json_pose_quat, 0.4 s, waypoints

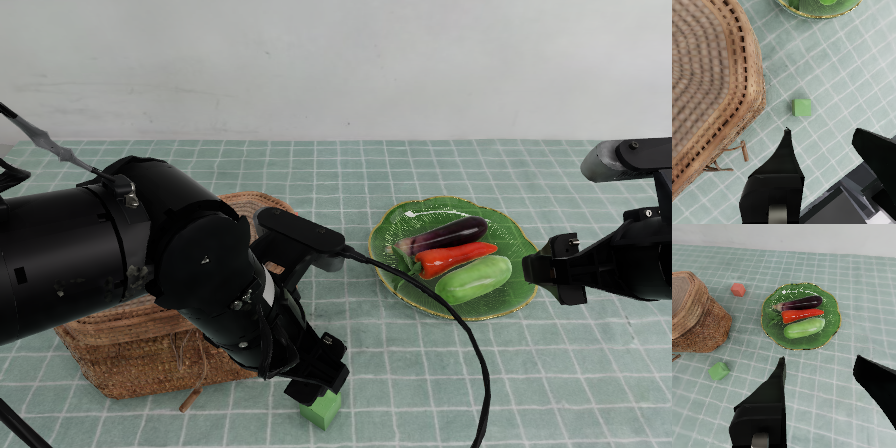R 299 -193 208, 64 21 -74, 22 -97 -8, 78. L 238 65 144, 22 -22 -95, -58 -81 6, 66. Camera 16 33 517, 74 -2 -68, -2 -100 1
{"right": {"position": [0.299, -0.193, 0.208], "rotation": [0.078, -0.928, -0.091, -0.354], "gripper": 0.078}, "left": {"position": [0.238, 0.065, 0.144], "rotation": [0.074, 0.942, -0.298, 0.138], "gripper": 0.066}}

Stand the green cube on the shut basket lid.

{"right": {"gripper": 0.079}, "left": {"position": [0.242, 0.045, 0.108], "rotation": [0.051, 0.943, -0.297, 0.141]}}
